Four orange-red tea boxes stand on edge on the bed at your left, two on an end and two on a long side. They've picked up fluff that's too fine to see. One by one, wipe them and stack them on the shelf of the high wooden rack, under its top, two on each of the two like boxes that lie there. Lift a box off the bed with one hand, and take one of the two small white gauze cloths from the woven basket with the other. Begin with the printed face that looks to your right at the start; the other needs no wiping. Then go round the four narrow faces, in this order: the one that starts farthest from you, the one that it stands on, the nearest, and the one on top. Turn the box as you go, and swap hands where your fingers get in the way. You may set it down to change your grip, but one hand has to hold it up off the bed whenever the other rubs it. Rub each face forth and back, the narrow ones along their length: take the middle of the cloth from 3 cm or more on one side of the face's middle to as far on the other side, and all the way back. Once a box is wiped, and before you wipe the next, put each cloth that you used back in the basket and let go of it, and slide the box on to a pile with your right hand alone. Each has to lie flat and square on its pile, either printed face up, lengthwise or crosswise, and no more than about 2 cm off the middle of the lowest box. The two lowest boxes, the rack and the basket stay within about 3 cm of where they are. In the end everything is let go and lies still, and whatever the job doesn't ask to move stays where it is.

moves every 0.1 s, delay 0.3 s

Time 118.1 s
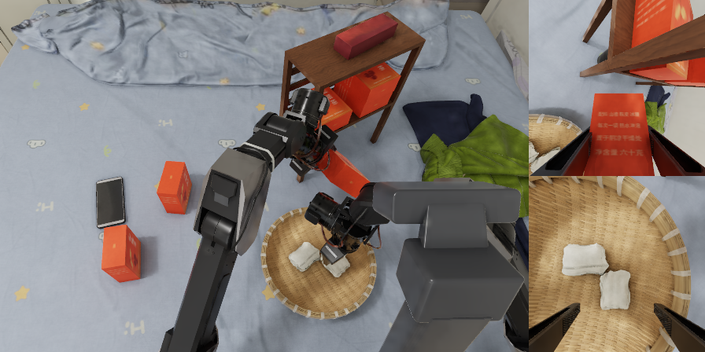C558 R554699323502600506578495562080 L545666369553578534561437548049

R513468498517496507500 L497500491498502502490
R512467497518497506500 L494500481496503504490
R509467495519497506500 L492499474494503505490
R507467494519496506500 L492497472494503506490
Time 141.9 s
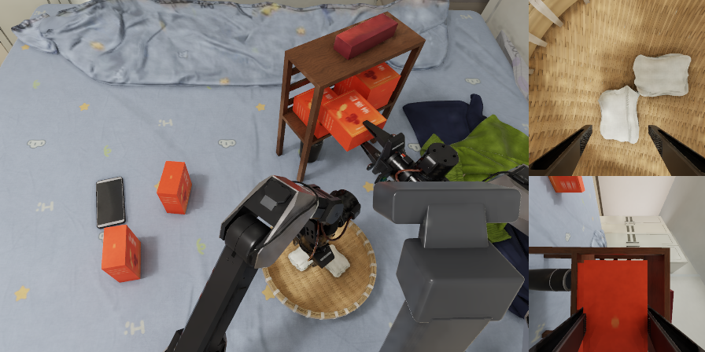C558 R561650381446500584500400500049 L534705324495600502561505421062

R489501518 L473473505503493497500
R491501513 L470475504503492497500
R492501511 L468475504503491496500
R495500508 L478481504503493497500
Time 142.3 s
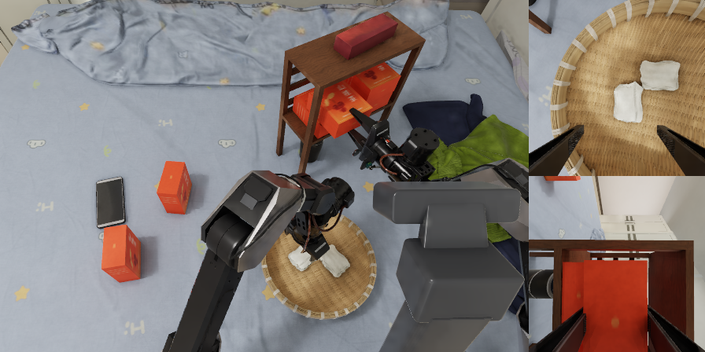C558 R556651390446501584499400500049 L527696325497600504566505425080

R497501504 L476484503503493498500
R498502502 L471486502503491497500
R498502502 L463484502503489497500
R498502502 L474485503504492497500
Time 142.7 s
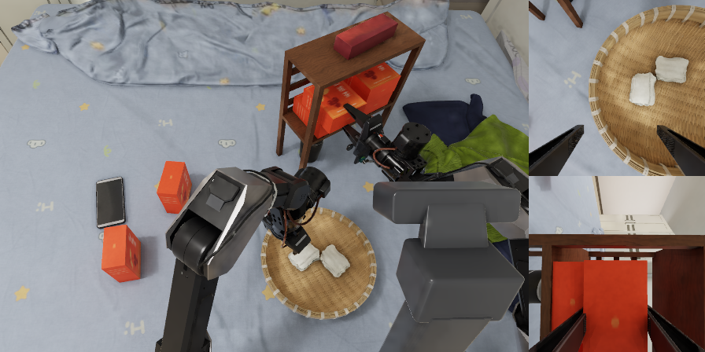C558 R554652393446501584499400500049 L517689326500600507573505431080

R499501501500499500524 L474487502504492497500
R499501500500499500524 L469489501504491497500
R500501500500500500519 L462489500504489498500
R500503500 L474489501504492498500
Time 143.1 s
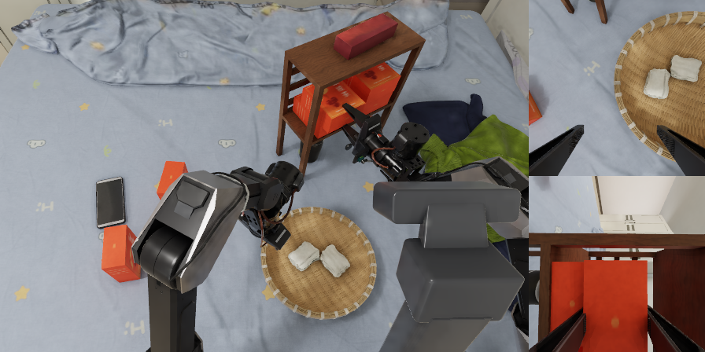C558 R554652393445500584500400500052 L505685326502599511580505441080

R501504496 L474490501504492498500
R504504492 L469491500505490497500
R505505490499501500500 L461491499505488497500
R504501493 L473491499504492498500
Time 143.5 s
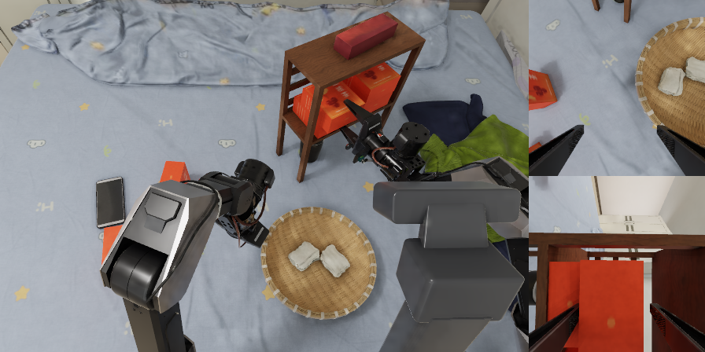C558 R554651393445499584500400499071 L494683326503599515587505451080

R505501492 L473492500504492499500
R506502490500501500500 L469493500505491498500
R507503488500502499500 L461493498505488498500
R505501491 L473493498504491499500
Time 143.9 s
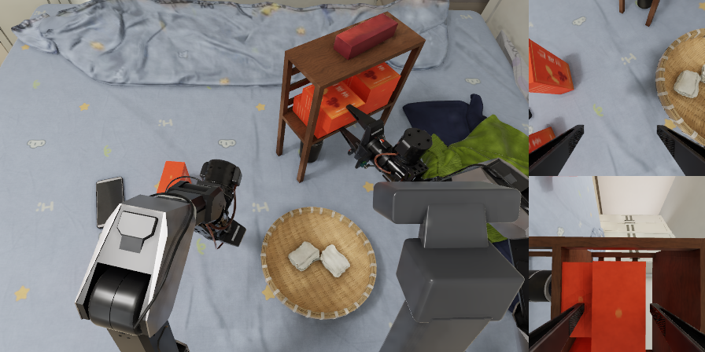C558 R556653390446499584500400499071 L482680326504598520592504462080

R502500495496500508500 L472494499504491500500
R500499498491500516500 L468495499505491499500
R500501499489500517500 L461495497505489499500
R499502499493500511500 L473495497504492499500
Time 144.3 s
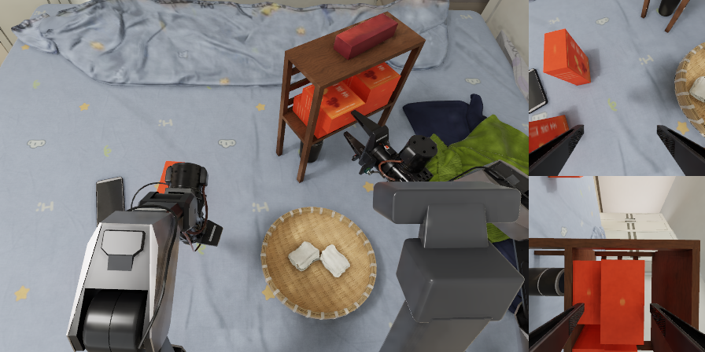C558 R558653387448499585504400502071 L470679325503597525596504474080

R499501499491500515500 L472496497504491500500
R499502499486500522500 L468496497505491499500
R499502499485500524500 L461497496505489499500
R499502499490500516500 L473498497503492500500
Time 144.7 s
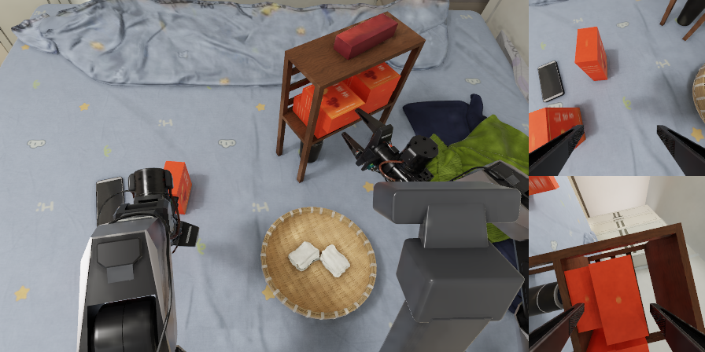C558 R558653387448499585528405516071 L458678324501595531599504485080

R499502499490500517500 L473499496503492500500
R499501499485500524500 L469499496504492499500
R499502498484499526500 L461500494504490499500
R499502498483499529500 L461502495505490499500
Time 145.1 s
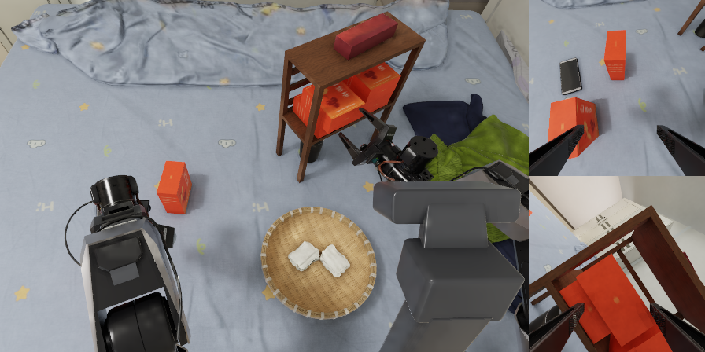C558 R558653387448499585551420530071 L447677323498593536600504496080

R499503499481500531500 L460504495504489499500
R498502499485500524500 L468505495503491499500
R498502499486499522500 L471508498503493499500
R499502499485500524500 L473509500503494499500
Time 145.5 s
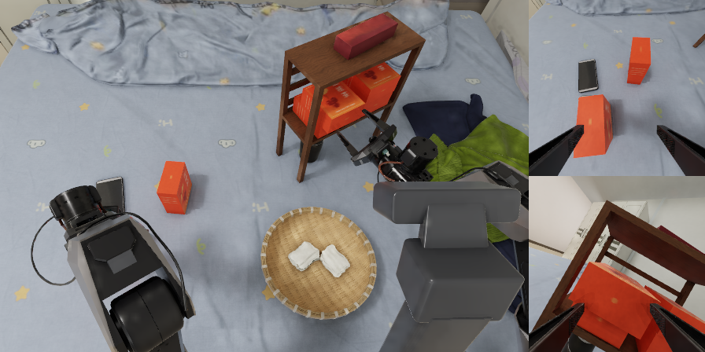C558 R559653387448499585580464548071 L431676321494590543600502509080

R499502499490500516500 L481509499501495499500
R495502505496500505500 L491512503
R493502510 L498513507
R492502511 L501514506
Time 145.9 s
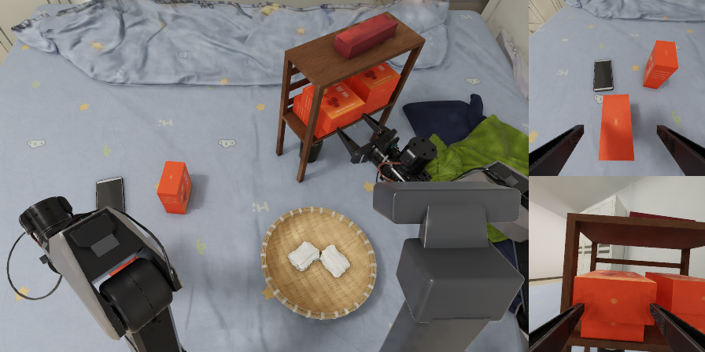C558 R558653387448499585585498552071 L421679320491588546598501517080

R494506507 L502511503
R494507506 L502506502
R494507506 L501502501
R494507506
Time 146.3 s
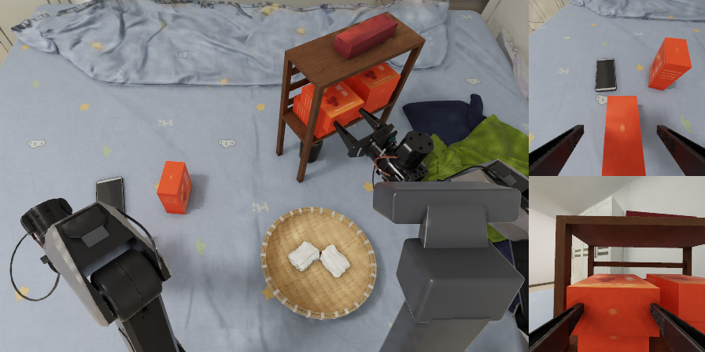C558 R557651391448498585585499552071 L420683322491588547598501518080

R494506506
R494506506
R495506506
R496506503
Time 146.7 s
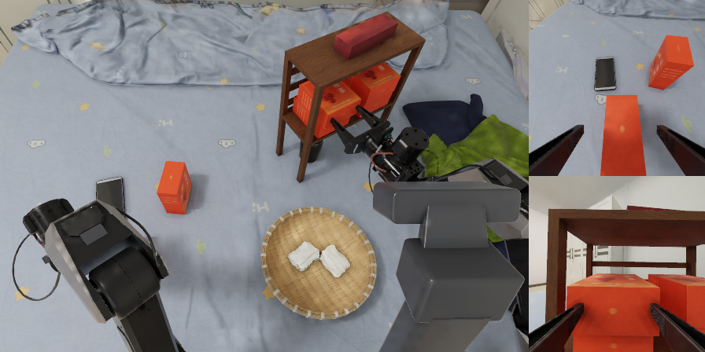C558 R555651393448498585585499552071 L420684322491588546598500518080

R497507501
R498506500
R498506500
R498506499
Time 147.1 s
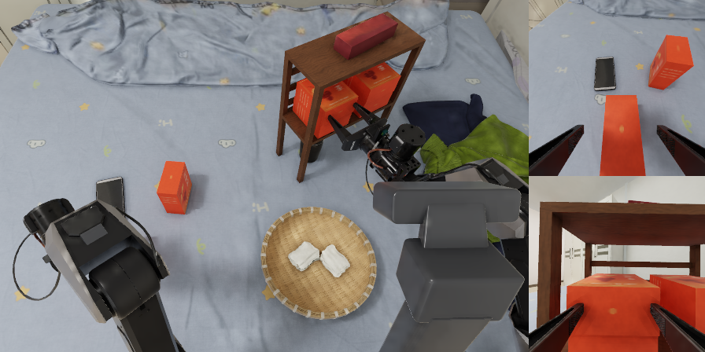C558 R554651395448498585585499552071 L420684322491588546598500518080

R498506499
R499505499
R499504500
R499502500
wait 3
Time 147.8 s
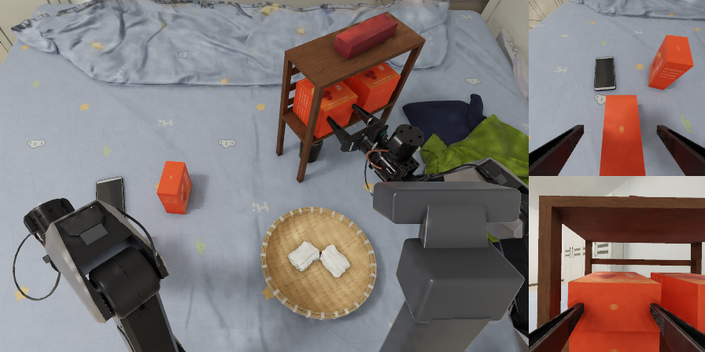C558 R554653395448499585585499552071 L420684322491588546598500518080

hold
R504500493
R508500487
R514498477
R519491471
R516494470498500498495
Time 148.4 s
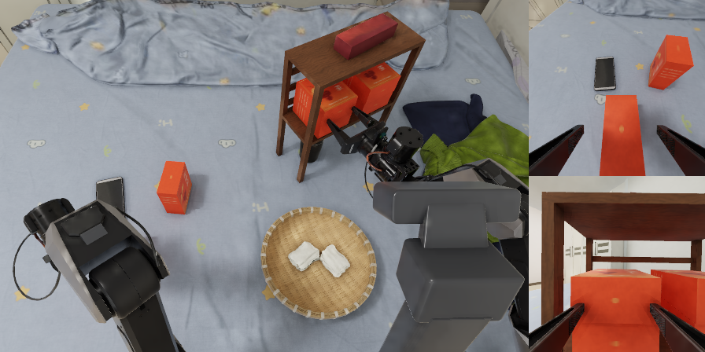C558 R554656392447502585585499553071 L420684322491588546598500518080

R510500472494499496495
R504503474490499494500
R501507475487500492500
R498507476486499491500
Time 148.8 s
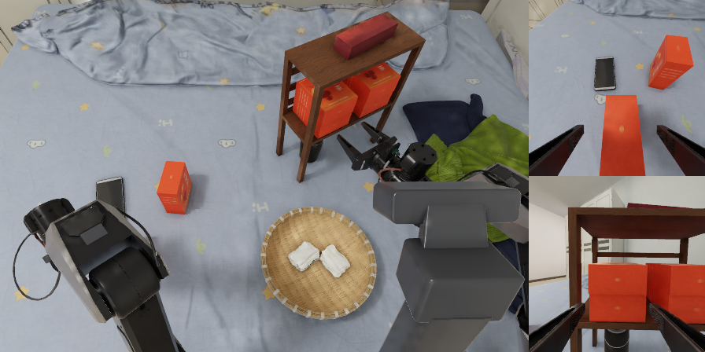C558 R560657381447507585585499553067 L420684322491588546598500518080

R495508476485499490500
R495508477485499490500
R492508478486498491500
R493508479486499491500
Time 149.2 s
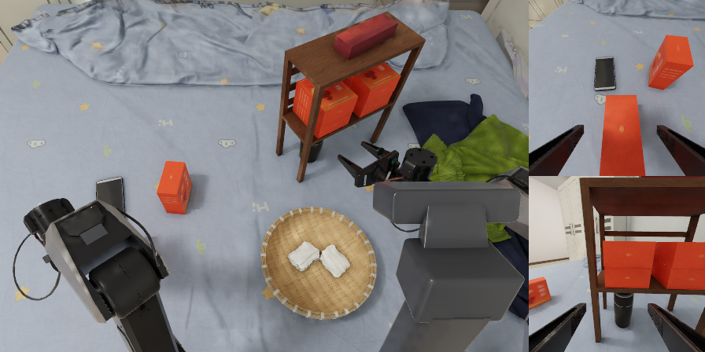C558 R559666371450535580584498554067 L420684322491588546598500518080

R492510477485499490500
R492510476485499490500
R492510476486499491500
R492511475486499490500
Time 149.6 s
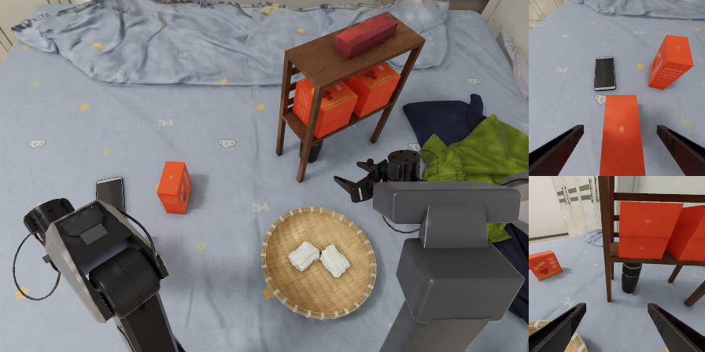C558 R557673361457560567583497556067 L420684322491588546598500518080

R492514474485499489500
R492515473484498489500
R493517472484498489500
R494517472485499489500
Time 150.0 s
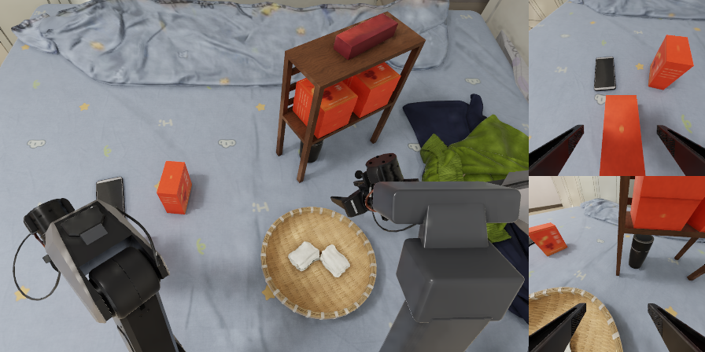C558 R555678350467579552582497557067 L420684322491588546598500518080

R494517472485499489500
R495519472484498488500
R495519472484499488500
R496521474485499488500
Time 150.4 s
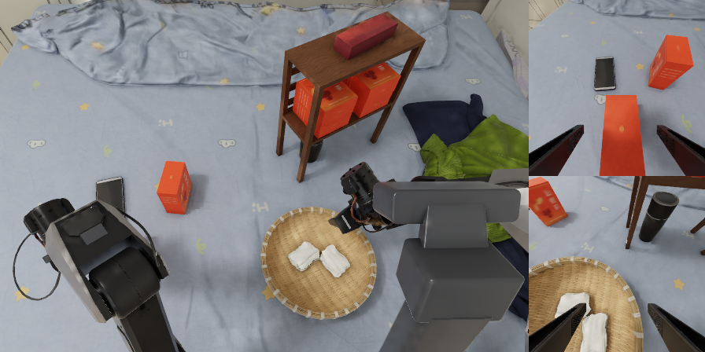C558 R554685338481593532581496558067 L420684322491588546598500518080

R495523475485498489500
R497526479488499491500
R497525485492499493500
R499519489494499495500
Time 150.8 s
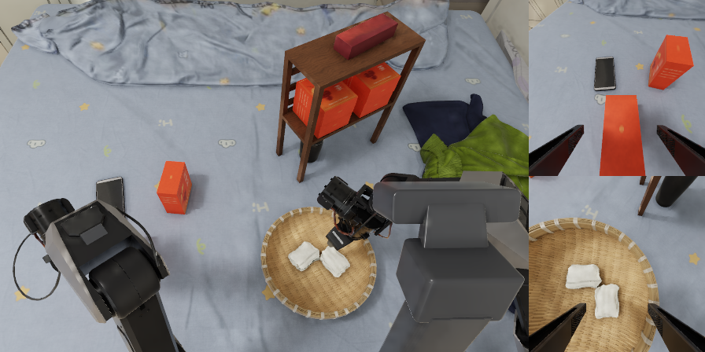C558 R554693327498599511580495560067 L420684322491588546598500518080

R499516495497500498500
R499514499
R500512500
R500510500
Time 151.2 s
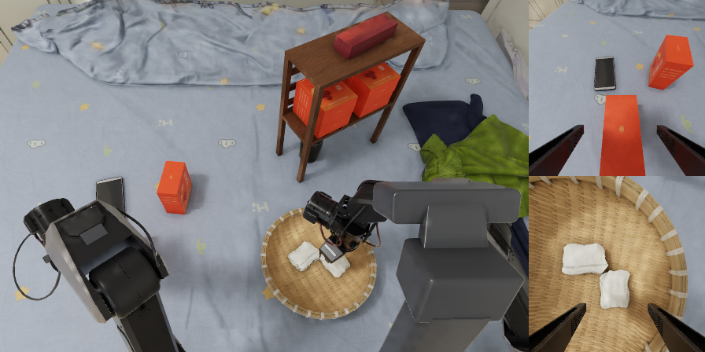C558 R553700322506600502579494561067 L420684322491588546598500518080

R501509501
R501508502
R501508501
R500508501
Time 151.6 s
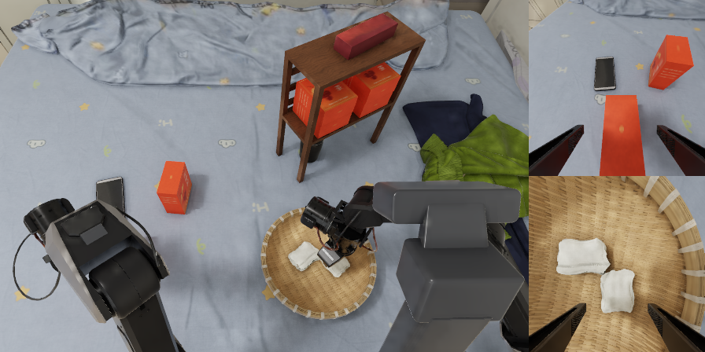C558 R553704322506600502579494561067 L420684322491588546598500518080

R500506501
R500503502
hold
hold
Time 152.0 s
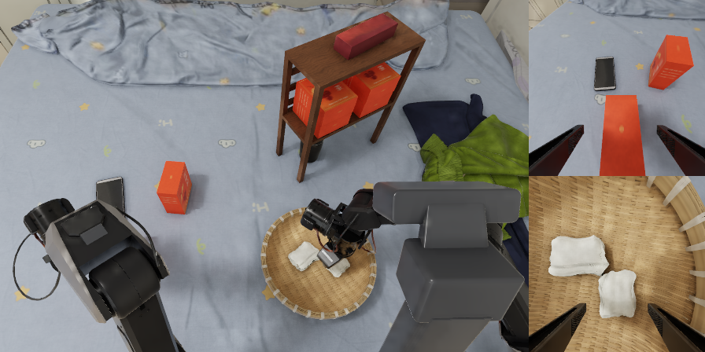C558 R553707322506600502579494561067 L420684322491588546598500518080

hold
hold
hold
hold
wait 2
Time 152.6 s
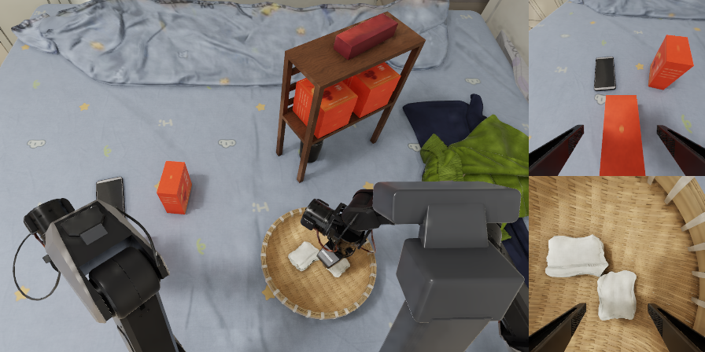C558 R553707322506600502579494561067 L420684322491588546598500518080

R500506500 L500509504
R500512501500501501500 L500517508
R501512499 L502517505
R502511498 L502516503499501498500
R501509499 L501514504
R501509499 L501514505
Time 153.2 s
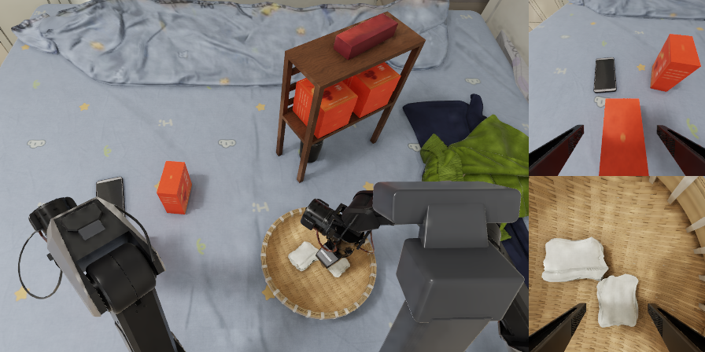C558 R553709323504600503580495560067 L420687324491588547598501518080

R501508499 L501512503
R501505499 L501507501
R501504499 L501506501
R501505499 L500507503
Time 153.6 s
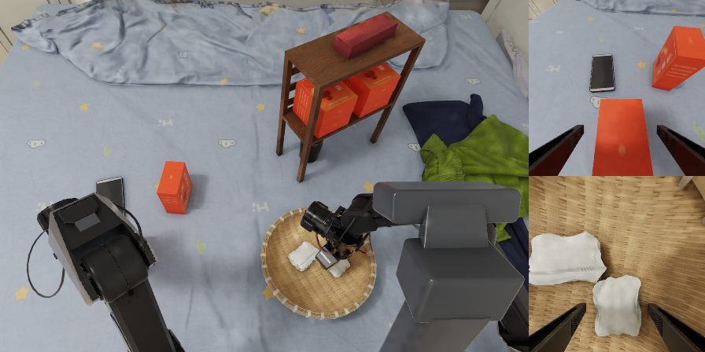C558 R553713323504600502580495560067 L420691326492588547598500517080

R501506499 L500508503
R502505499 L501507501
R501504499 L501505501
R501504499 L501505501
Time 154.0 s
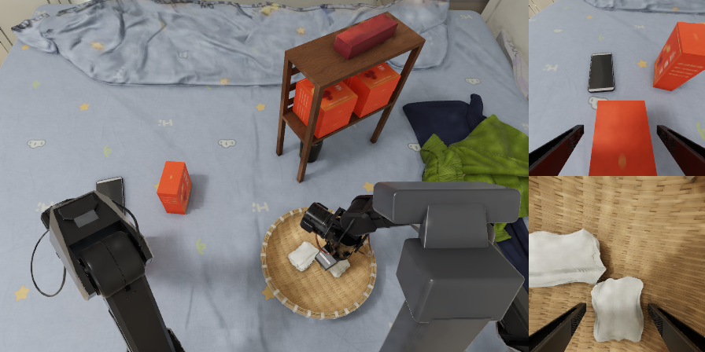C558 R553714323504600502580495560067 L420694328492588547598500517080

R500503499499500500460 L500503501500500500460
R501502499499500500460 L500502500500500500460
R501501499500500500460 L500501499500500500460
R501501499500500500460 L500501499499500500460
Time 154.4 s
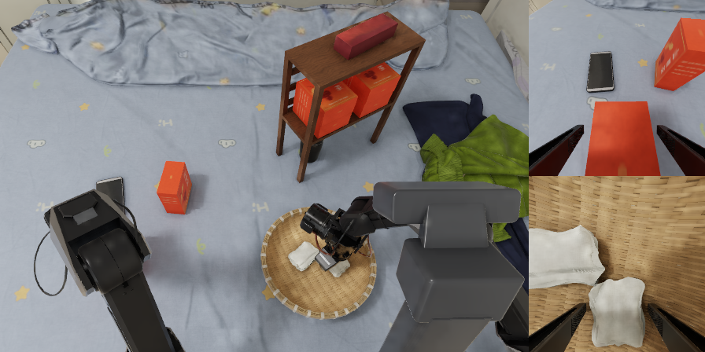C558 R553715323504600502580496560052 L420695328492588547598500517066

R501500499500500500460 L500501499499500500460
R500500499500500500460 L500501499500500500460
R500500500 L500501499500500500460
hold
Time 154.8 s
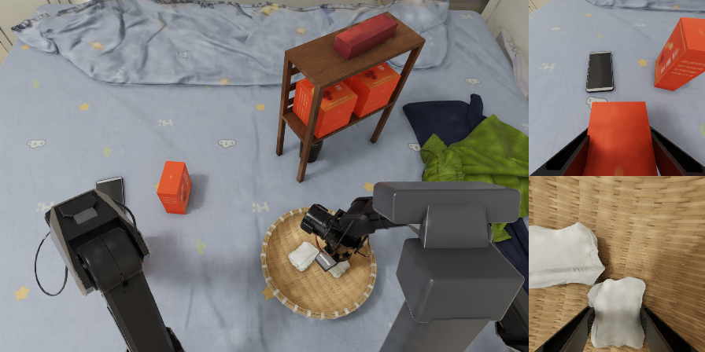C558 R553716322504600502580496560043 L420696328492588547598500517049

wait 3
R500492500 L500493499
R500485500 L500485499
R498470500 L500469500
R496457502 L498454504
R494457504503502504490 L509455514507503501490
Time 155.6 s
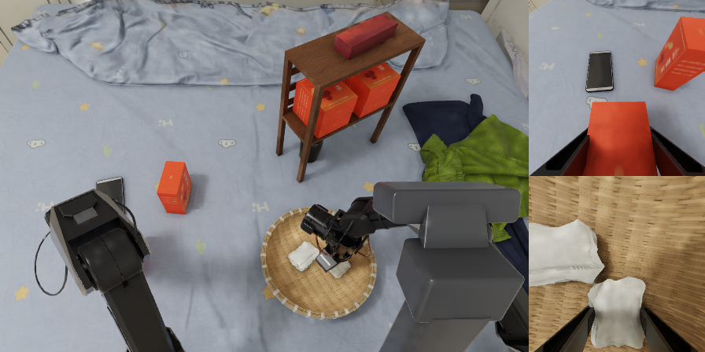C558 R554715322506600501579495561043 L421695327493589545598498518049

R496464506504504505490 L523465518509504498490
R499474505503504504490 L527477514508505496490
R500479505504505505490 L530483514508506496490
R500480505504506506490 L534486515509506494490
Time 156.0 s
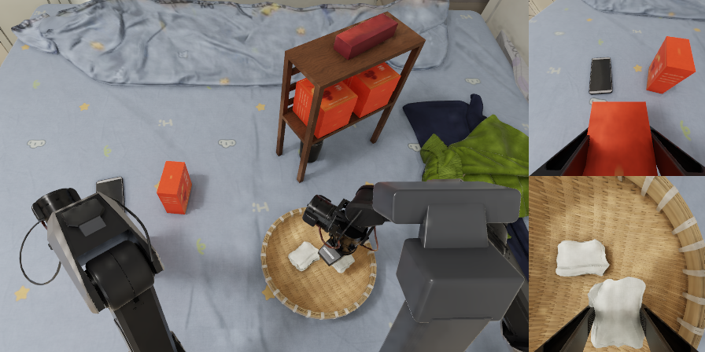C558 R553701322503600502581497559043 L424683328496588547598496517049

R501480505504506506490 L539488515509507493490
R500485505504504504490 L526490511507505496490
R501486505504505505490 L527490511507506495490
R501485505505506506490 L533490513508506493490
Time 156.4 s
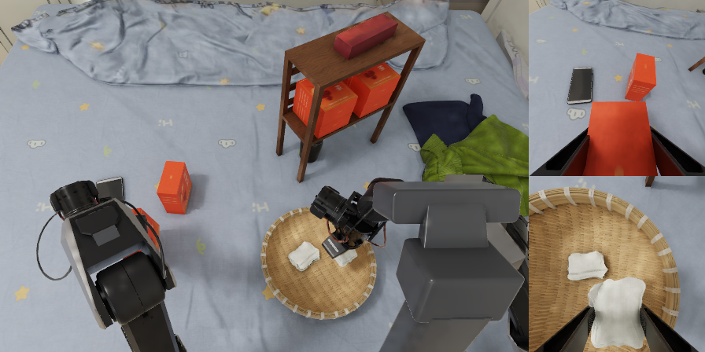C558 R553694324497600506585500553043 L436680333506583555599486510049

R501482506505507507490 L540489515509508491490
R501485505504505506490 L528491510507506494490
R501486504504506506490 L527491510506506495490
R501486504505507506490 L533490513507507492490
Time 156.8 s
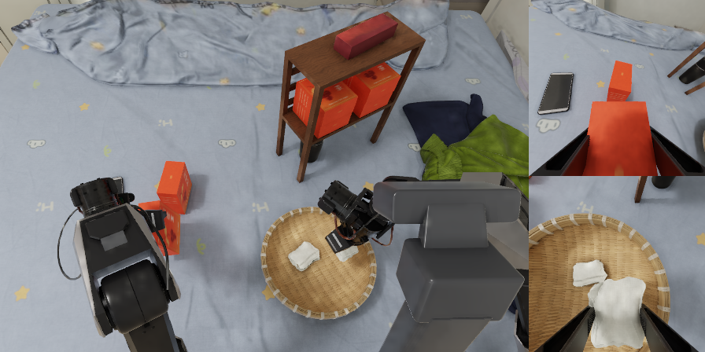C558 R553690326490599512589503546043 L448678338518577561597476502049

R501484506506508507490 L540488515509508491490
R501487504504506506490 L527491510507506494490
R501486503504505506490 L528491509506507494490
R500485504506507507490 L532488512506507492490
